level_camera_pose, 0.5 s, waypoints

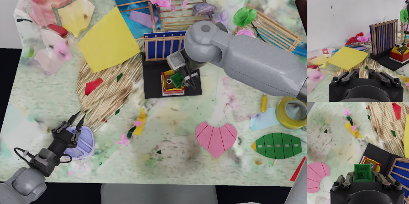R 84 1092 402, -12 99 3, -50 -9 86, 43. L -243 1175 303, 44 29 85, 86 13 -49, 21. Camera 1326, 0 96 28, 100 0 0
R521773351488599503450491586043 L439794326544529585586513451021

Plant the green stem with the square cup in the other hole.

R508784362478596486463505593030 L439794326544529585586513451022
